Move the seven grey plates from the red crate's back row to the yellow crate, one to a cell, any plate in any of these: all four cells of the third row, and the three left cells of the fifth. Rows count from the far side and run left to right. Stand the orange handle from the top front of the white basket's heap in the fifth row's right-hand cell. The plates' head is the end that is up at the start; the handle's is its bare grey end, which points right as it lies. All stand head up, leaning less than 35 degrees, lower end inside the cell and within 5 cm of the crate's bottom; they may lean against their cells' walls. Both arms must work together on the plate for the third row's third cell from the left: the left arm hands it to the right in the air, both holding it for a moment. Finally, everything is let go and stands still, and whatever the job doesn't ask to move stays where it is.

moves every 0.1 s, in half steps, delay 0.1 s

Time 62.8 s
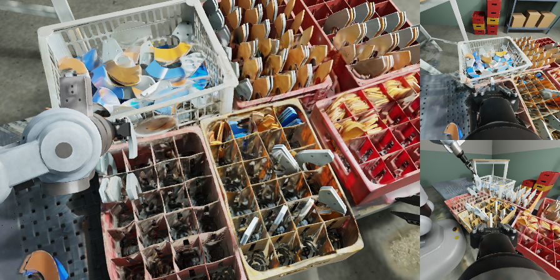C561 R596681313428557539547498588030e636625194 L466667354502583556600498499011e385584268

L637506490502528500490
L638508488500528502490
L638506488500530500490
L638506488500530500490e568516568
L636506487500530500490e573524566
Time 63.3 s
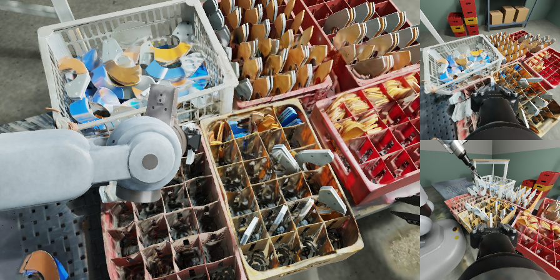C561 R596681313428557539547498588030e636625194 L497669352513583554597500476011e401581285

L640506484500532498490
L636506485502530500490
L615504488500524500490
L595502490500520500490
L560498497502512500490e532528523
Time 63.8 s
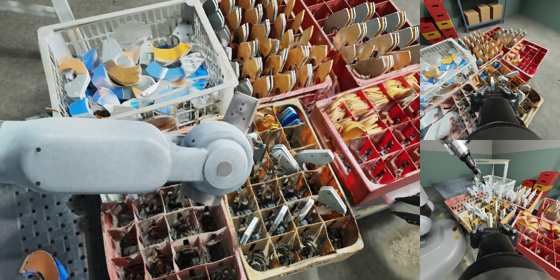C561 R596681313428557539547498588030e636625194 L530672348525583549588501453011e419585297

L539498495500508498490e517532517
L520498496
L512496499
L508494499
L506496497
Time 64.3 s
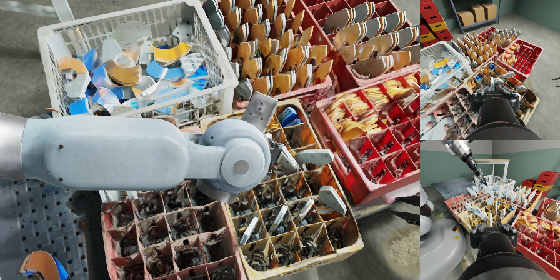C561 R596681313428557539547498588030e636625194 L533672348527583549587500451011e422588300

L506496497
L506496497
L504496496
L504498496
hold
hold
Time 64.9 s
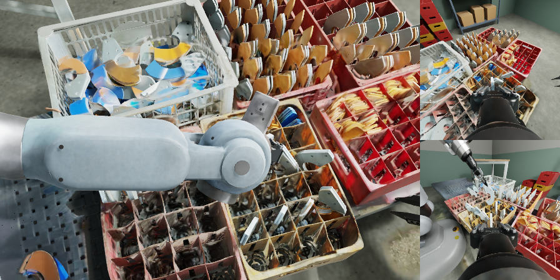C561 R596681313428557539547498588030e636625194 L534672347528583548587500451011e422588300

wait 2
L500518502
L500536502
L496556498
L496558498
L496560498e503544510
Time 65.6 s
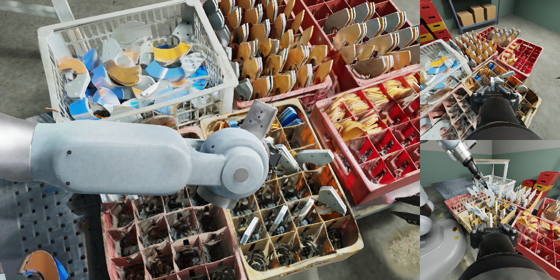C561 R596681313428557539547498588030e636625194 L534680348528583549587500450011e423593301

L498560498e503548510
L496568498
L496572498
L496578498
L496580498
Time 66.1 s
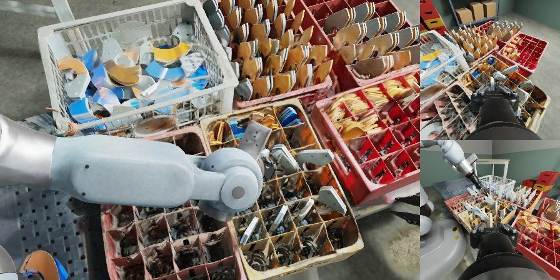C561 R596681313428557539547498588030e636625194 L534698348528582549587500450011e424604304

L496564498
L496548498e500542502
L498524502500500502516e496534500
L496514500498500502516
L498502504500500500513
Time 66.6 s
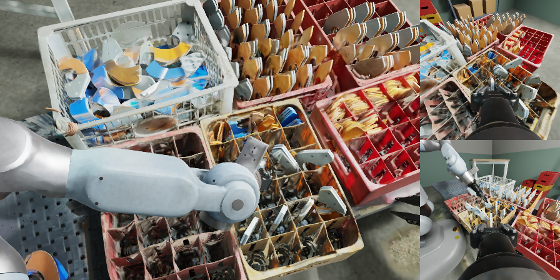C561 R596681313428557539547498588030e636625194 L534705347528583548586500450022e425610305

L496504502
L496504502
L496504500
L496504500
hold
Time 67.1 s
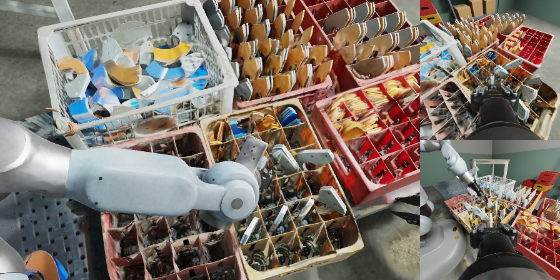C561 R596681313428557539547498588030e636625194 L534705348528583548586500450026e425610304

hold
hold
L500462500
L500424500
L469404505502494498492
L432412500502488498492
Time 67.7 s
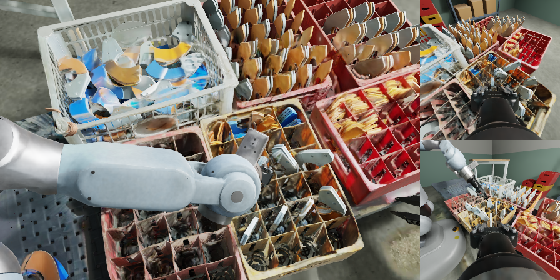C561 R596681313428557539547498588030e636625194 L531695348527583548588500452024e420606302

L398448497502482500494
L384476492502480500500
L372494489500480500500
L370494489500480500500
L370494491500478500500
